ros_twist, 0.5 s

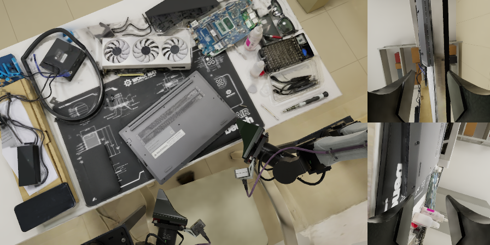R 155 -146 55, 79 52 -33, 24 22 94, 48. L 70 155 10, 82 -57 -11, -8 8 -99, 48. Camera 106 67 812, 17 -8 -98, -42 -91 0

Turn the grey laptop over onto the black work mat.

right_twist: {linear: {x: 0.001, y: 0.000, z: -0.015}, angular: {x: 0.02, y: -0.03, z: -0.02}}
right_gripper: {position: 0.049}
left_twist: {linear: {x: 0.000, y: 0.000, z: 0.000}, angular: {x: 0.00, y: 0.00, z: 0.00}}
left_gripper: {position: 0.048}
